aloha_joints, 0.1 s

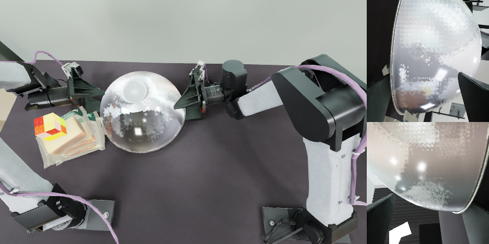R joints 27 135 63 55 -73 74, 302 34 64, -18 98 -8, 1 -8 -100, 87. L joints 24 127 73 -59 78 25, 333 280 71, 32 -93 -19, 5 -19 98, 87. Camera 55 0 561, 39 4 -92, 4 -100 -2
[0.422, 2.224, 1.275, -1.034, 1.359, 0.433, 1.00, 0.466, 2.352, 1.103, 0.967, -1.281, 1.299, 1.00]

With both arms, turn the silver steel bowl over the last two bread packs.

[0.428, 2.192, 1.305, -1.004, 1.244, 0.459, 1.00, 0.484, 2.323, 1.056, 0.977, -1.292, 1.307, 1.00]
